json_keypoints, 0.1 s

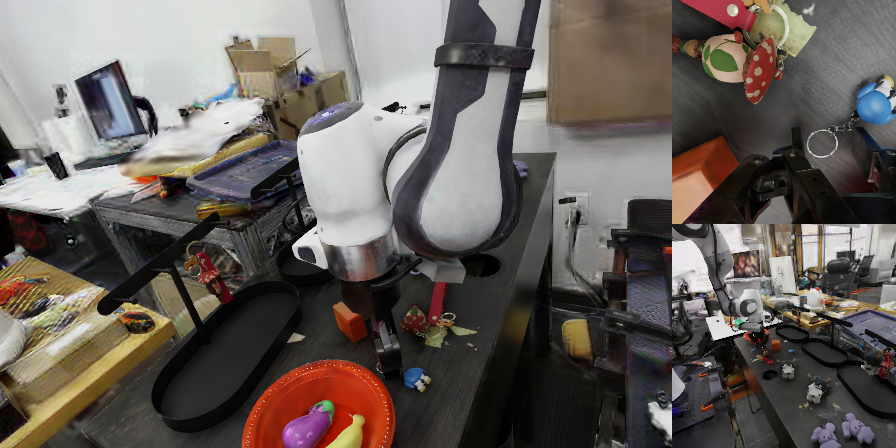R 468 210 16, 0 -1 -100, -61 79 -1, 41. Camera 243 539 449, 54 -70 -46, -84 -50 -22
{"arm": {"points": [467.5, 211.2, 136.2, 486.3, 186.2, 16.4, 448.9, 234.7, 16.1]}}

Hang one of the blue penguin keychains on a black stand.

{"arm": {"points": [470.7, 211.2, 129.2, 489.5, 187.3, 9.2, 451.7, 234.8, 9.2]}}
